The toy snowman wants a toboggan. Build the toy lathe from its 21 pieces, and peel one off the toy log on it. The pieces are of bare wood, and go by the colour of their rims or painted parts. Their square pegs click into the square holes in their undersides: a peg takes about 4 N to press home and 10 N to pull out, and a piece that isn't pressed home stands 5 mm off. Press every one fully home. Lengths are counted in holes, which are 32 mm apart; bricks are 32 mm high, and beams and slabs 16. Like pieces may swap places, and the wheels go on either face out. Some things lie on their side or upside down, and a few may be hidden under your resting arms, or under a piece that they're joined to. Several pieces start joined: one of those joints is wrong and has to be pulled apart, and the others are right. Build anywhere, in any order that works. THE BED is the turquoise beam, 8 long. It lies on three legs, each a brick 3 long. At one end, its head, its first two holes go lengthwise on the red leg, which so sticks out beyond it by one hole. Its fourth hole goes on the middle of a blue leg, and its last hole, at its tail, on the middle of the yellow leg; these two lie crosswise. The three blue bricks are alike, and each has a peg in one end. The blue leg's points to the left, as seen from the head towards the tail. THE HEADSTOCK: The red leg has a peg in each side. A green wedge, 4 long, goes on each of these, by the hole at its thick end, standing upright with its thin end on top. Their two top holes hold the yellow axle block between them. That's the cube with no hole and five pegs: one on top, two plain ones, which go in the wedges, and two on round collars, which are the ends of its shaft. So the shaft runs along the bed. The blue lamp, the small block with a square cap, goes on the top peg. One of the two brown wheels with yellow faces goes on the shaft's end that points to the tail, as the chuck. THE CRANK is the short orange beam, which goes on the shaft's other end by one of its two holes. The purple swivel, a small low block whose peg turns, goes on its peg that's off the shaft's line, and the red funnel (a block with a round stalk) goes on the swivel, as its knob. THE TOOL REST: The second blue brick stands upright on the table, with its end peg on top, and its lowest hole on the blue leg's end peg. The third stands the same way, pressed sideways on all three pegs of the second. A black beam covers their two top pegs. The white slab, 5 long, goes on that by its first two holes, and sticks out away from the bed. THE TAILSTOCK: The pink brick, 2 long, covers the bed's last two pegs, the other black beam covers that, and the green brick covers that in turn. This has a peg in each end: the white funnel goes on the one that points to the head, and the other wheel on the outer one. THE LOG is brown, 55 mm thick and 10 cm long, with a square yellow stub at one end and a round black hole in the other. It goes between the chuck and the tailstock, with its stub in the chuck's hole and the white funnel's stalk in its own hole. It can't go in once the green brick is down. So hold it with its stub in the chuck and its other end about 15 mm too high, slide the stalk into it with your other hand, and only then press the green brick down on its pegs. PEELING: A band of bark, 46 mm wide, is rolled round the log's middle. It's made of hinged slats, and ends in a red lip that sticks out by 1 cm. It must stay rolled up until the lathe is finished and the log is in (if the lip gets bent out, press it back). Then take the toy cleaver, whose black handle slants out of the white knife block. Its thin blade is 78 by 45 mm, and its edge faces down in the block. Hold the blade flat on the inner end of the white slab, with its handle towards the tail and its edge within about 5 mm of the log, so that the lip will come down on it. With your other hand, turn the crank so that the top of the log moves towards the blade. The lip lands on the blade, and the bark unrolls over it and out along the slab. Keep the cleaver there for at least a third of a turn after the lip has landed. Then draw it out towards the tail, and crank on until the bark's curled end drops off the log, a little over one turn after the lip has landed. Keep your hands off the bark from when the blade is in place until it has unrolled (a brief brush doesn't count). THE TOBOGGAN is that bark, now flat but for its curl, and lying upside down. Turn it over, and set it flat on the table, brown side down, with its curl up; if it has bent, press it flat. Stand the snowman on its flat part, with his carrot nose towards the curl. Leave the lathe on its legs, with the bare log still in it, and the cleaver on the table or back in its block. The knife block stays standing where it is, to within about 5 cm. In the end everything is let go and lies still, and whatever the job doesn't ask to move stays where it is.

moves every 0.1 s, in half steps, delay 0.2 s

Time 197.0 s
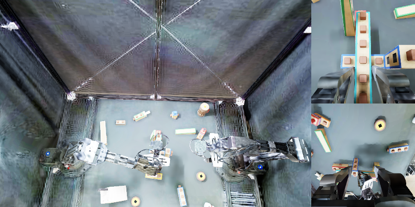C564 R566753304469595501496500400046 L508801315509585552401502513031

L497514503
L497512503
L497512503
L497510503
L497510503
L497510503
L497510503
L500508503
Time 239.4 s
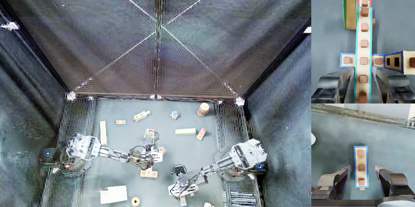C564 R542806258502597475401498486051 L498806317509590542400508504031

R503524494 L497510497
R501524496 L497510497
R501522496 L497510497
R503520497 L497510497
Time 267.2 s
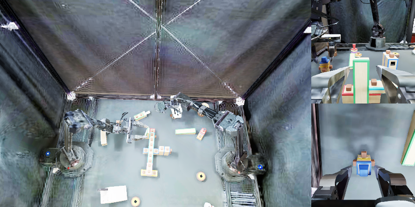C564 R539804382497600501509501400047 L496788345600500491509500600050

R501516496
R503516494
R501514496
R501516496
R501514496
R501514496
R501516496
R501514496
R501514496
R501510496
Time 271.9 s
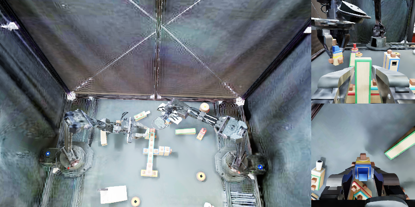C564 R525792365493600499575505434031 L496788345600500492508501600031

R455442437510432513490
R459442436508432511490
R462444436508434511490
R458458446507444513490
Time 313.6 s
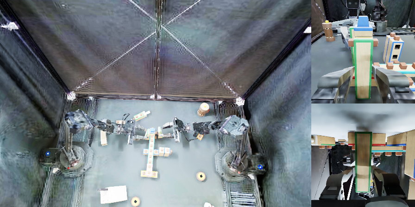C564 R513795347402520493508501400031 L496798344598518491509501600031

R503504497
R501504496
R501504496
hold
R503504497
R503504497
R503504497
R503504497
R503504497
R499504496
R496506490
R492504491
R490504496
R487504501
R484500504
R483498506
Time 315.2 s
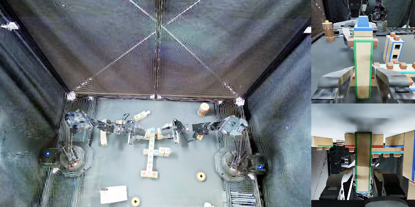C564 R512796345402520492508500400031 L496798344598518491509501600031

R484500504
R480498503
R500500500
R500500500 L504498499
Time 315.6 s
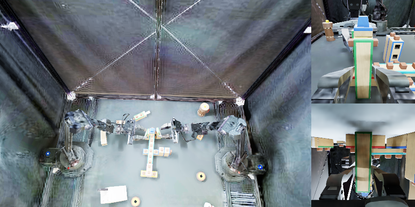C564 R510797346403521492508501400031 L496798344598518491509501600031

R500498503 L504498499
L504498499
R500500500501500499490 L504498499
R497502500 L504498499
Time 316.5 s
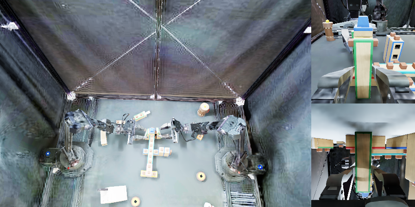C564 R510797346403521492509500400031 L496798345598518491509501600031

R493500453499486499490
R492498446497484500490
R492500438497484500490
R490498445500490500490
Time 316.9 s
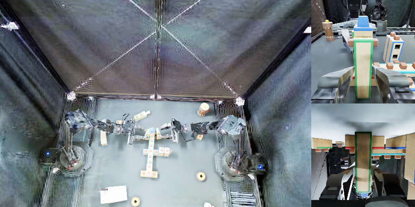C564 R510797345403521490510500401031 L496798344598518491509501600031

R492498452503496500490
R492498458506500500490 L501498507
R490498459507500499490 L500498508
R490498462504500499490 L500498508
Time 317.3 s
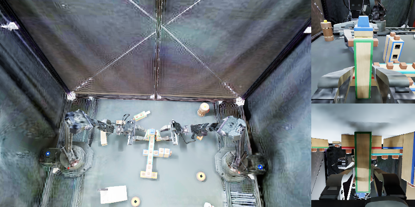C564 R510797342403521491509500400031 L496798343598518490510501599031

R490498465500502500490 L500498508
R492496466499502501490 L501498510
R493496467497502500490 L500498508
R496496470496504501490 L500500508
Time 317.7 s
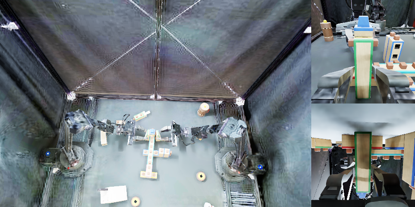C564 R510797342402521498503501400031 L496798343598518490510500599031

R495494472496504501490 L500500508
R494492480496504501490 L500500508
R494492489497504500490 L500500508
R494492491 L501498510
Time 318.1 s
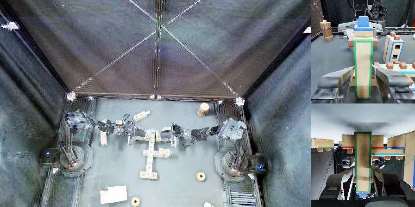C564 R510797342402521503497500400031 L496798343598518490510501599031

R494488497500502503490 L500500508
R497488503501504504490 L499500510
R497486508501504504490 L500498508
R496486504 L500500508
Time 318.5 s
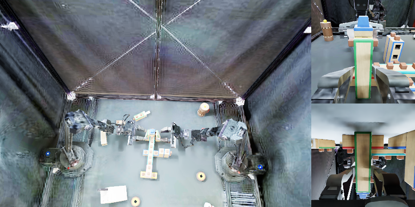C564 R509797342402521505494500400031 L496798343598518490510501599031

R499490501 L500500506
R497488503 L500500506
R499488501 L500502506
R499488501 L500500506
R500500500500500500490 L500500506
L500500506
L500500506
L500500506
L500500506
L500500506
L499500507
L500500503
R494496497500498503490 L504500496500502500490
R490492493 L506500492503504500490
R487492493501498504490 L504502493
R485490490500496506490 L507500487
R479484487501494507490 L509500483503506500490
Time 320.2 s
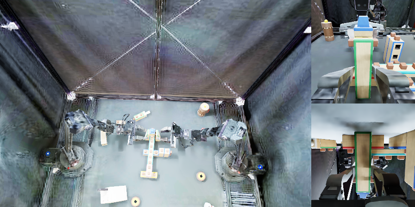C564 R509797342402521506493500400031 L496798344598518490510501600031

R477482486501494507490 L510502479501506501490
R479484484501496507490 L511502480501506501490
R480484486501498507490 L510502482503506500490
R479486484501498507490 L510500482501506499490
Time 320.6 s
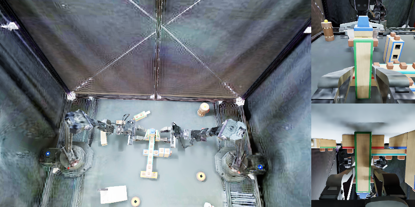C564 R509797342402520506494500400031 L496798343598518490509501600031

R479486484500500506490 L509502480500506500490
R480486483 L509502483501506501490
R482488481501500504490 L509502480500506500490
R482486481501496504490 L509500480501508499490
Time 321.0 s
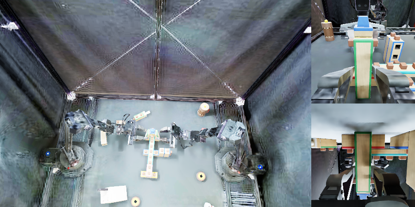C564 R508797342402519508491500400031 L496798344598518491509501600031

R483486483501492504490 L510502479501508499490
R483484483500492506490 L510500479501506499490
R485486484501492504490 L509500480501506499490
R485486484501492504490 L510502479500506500490
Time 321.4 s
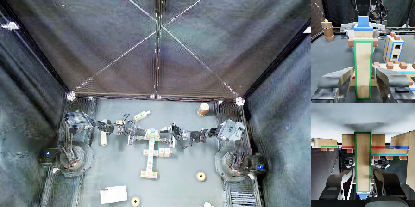C564 R508797342402519509490500400031 L496798344598518491509501600031

R485486484501494504490 L510500482501506499490
R483486483501494504490 L509502480503508500490
R483486486501494504490 L509500480501508499490
R483486483501494504490 L509502480501506499490
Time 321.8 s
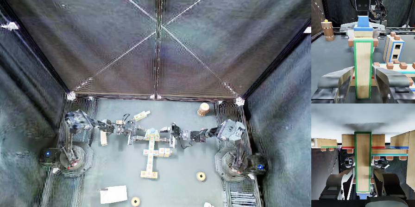C564 R508797342402519509491500400031 L496798344598518491509501600031

R483486486501494504490 L509500480501506499490
R487488487501494504490 L507502484500506500490
R492492491500496503490 L506502489
R492492491 L504502490501504501490
R497494494501498501490 L503502494
R500498497 L500504497500502503490
R501498499500500500490 L500502500
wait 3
R501498496
hold
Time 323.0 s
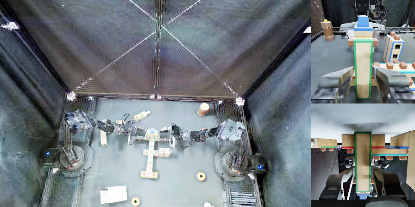C564 R508797342402519509491500400031 L496798344598519490510501600031

R501500496
R501500496
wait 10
R503498500
hold
hold
hold
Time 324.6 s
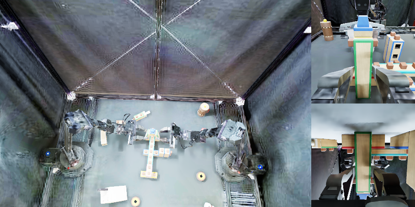C564 R508797342402520509491499400031 L496798343598519490511501599031

hold
hold
hold
hold
hold
hold
R500500503
hold
R500500500
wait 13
L499500501
L500500500
L501498501
hold
R500500500500500500517
R501500501500500500517
R499500501500500500514
R500504506
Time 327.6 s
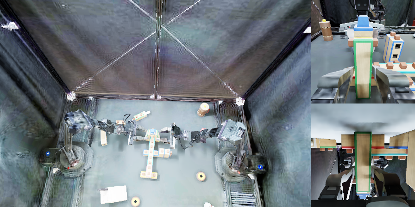C564 R509797341402519508492500400039 L497798343598519489511501599031

R500504506
R500506506
R500506506
R500506503 L500498500500502500517
R500504506 L500500500500502500517
R501506507 L500498500500500500514
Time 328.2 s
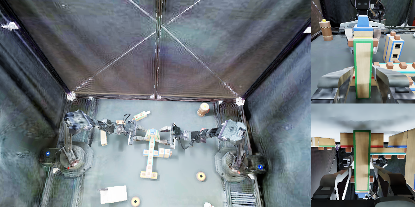C564 R509796341402519507493500400046 L497798343597519489511501599031

R500504506 L501496501
R500504506 L501494504
R500504506 L503494500
R500506506 L503494500
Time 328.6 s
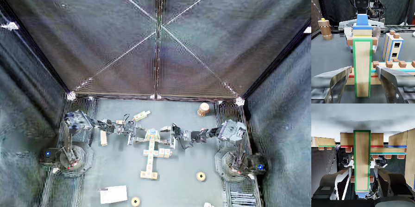C564 R509796341402519507493500400046 L496799343597520489512501599047

R514504506 L487492504
R528500503 L473490504
R545494503501504493500 L452476508499500496500
R558494505503504489500 L436470509
R544498507507506476500 L458432505496504499500
R524504510512508466500 L484404498493508499500
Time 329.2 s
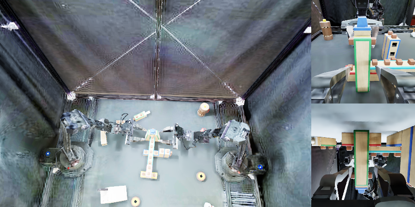C564 R514795340402521508492501400046 L491796343597520488512500599047

R517504509513512459500 L497388494499508499500
R517504506513512459500 L501380496503506500500
R523496509512514460500 L508372523506492500500
R525490514512514463500 L512368544508482500500
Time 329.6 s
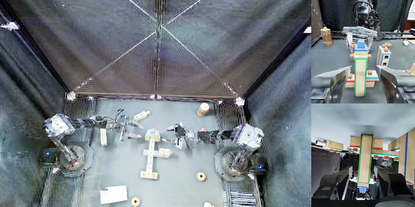C564 R519795341409539514489510401046 L487781343597520484515505599047

R532480513512516466514 L524380578509468497478
R538476513510518465514 L532390603509458497478
R544470510509518466508 L539410625500448497488
R551470509509518466500 L542422636496444496500
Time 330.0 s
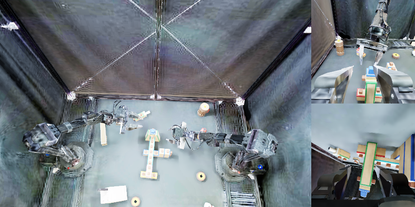C564 R526793342422557525484520403056 L489760352598521499501502600032

R558466507507520468500 L540432640490442496500
R562462503506522469500 L536446644483440497500
R569458499504522470500 L527454636476440498500
R574458495503522469500 L522462625473440498500
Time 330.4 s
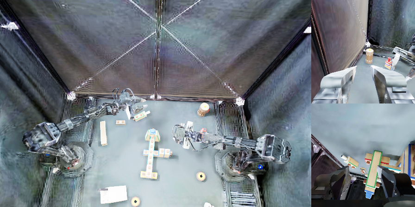C564 R537788343439570536479529407060 L494747376592520532466504594025

R569468482499518465500 L516470602469444500500
R564480465495514460500 L512478586463446500500
R539508431486500452500 L511488562458452500500
R518530404481488443500 L511496545453456498500
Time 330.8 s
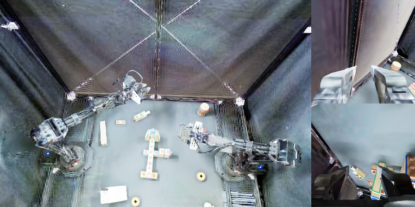C564 R551782341459580543474535410060 L496740398575528561434518573025

R501548384476476439500 L515504521450464501500
R494556374476472439500 L518510504450468504500
R501556370478470438500 L521510482449474505500
R509554367481468438500 L524514462446478505500
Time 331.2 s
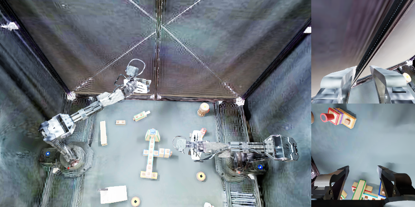C564 R556788324485594531493530405060 L495741405556548568417535544025

R522548369485466436500 L526512444445484507500
R532542370486466438500 L526512429443488508500
R543536376489468438500 L529504413443496511500
R550532383492470438500 L526502401442500512500
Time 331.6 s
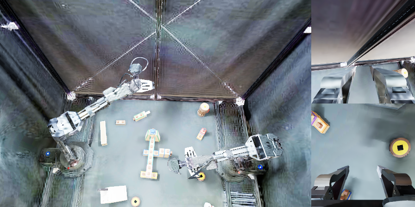C564 R559797301516597520522516404060 L497744399544571555411542517025

R544532420495478455500 L521494387443508514500
R534534455497486472500 L516488380445512515500
R520528483499494487500 L508480371448520518500
R516526496499498493500 L498474370449524519500
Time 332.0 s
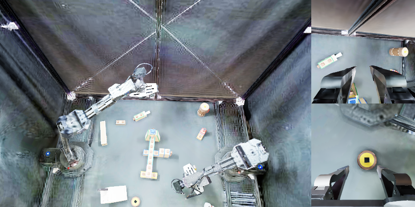C564 R567803284541589520541502409060 L500745381537590525407538502025

R513518499500498494500 L494494377449528525500
R510510499501498493500 L494518388449530531500
R507506499501498493500 L508574431459522535500
R507506499500498494500 L519614468470514535500
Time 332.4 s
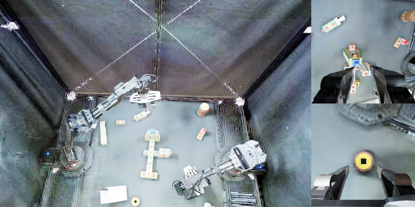C564 R569806283542589520542501409060 L499743359524596490403525504025

R506504497 L523636492479506532500
R506504497500500494500 L520638500483502528500
R507504499500500494500 L513602496489502517500
R507504499500500494500 L507574490493502510500
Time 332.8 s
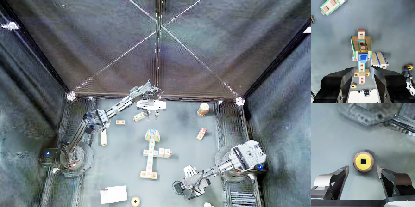C564 R569806283542588520542501409060 L501762353503595470401506509025

R506504500501500493500 L504544487
R506504500500500494500 L501532487
R506504500500500494500 L501518490
R504502499 L501504493
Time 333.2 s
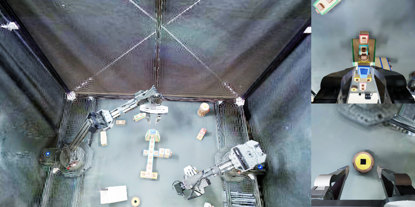C564 R569806283542588520542501409060 L502775352497594466400499508025

R504502499500498494500 L501494496
R504502499 L501492496
R504502499 L501490496
R504502499 L501490496
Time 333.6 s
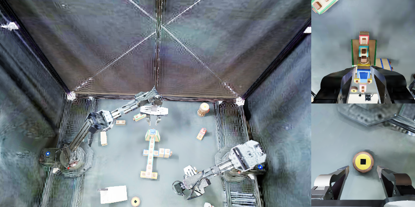C564 R569806283542588520542501409060 L502777352496594465400499508025

R504504499 L501490496
R504502499 L501490496
R504502499 L501490496
R504502499 L501490496
R504502499 L501490496
R504502499 L501490496
R504502499 L501490496
R504502499 L501490496
L501490496
L501490496
L501490496
L501488496
L501488496
L501490496
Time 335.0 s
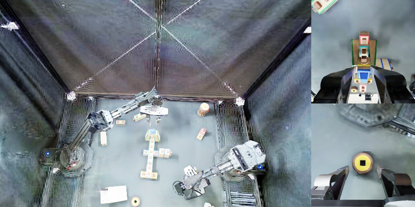C564 R570806283544588521542500409060 L502777352496594465400499508025

L503490497
L501488496
L504488496
L501490496
L501488496
R499506501 L501498496
R501512501 L503506494
R507520504 L503518492
R513524507 L501524490
R514520509 L501512490
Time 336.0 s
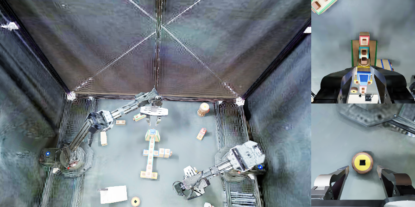C564 R570807283544588520543500409060 L502780352495594465400498508025

R517518509 L501504490504502496500
R517518509 L501502490504502496500
R516518507 L501502490503502494500
R513512507 L501494493
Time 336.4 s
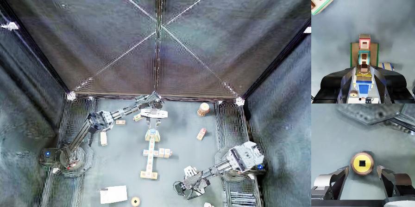C564 R571810283543588520543500410060 L502786351495594465400497508025

R513510507 L501490493
R514512509 L503490489
R514514509 L501494490
R514514509 L501496490
